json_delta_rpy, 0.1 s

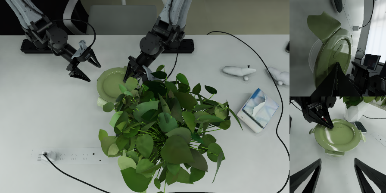R 194 -40 86, 40 74 -54, 90 -42 8, 79. L 230 99 82, 49 -67 -56, 27 -49 83, 0. Camera 692 165 834, -46 1 -89, 1 100 1

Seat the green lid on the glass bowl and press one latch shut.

{"right": {"position": {"x": 17.3, "y": -9.4, "z": 7.9}, "rotation": {"roll": -5.4, "pitch": -1.7, "yaw": 5.2}, "grip": 0.81}}
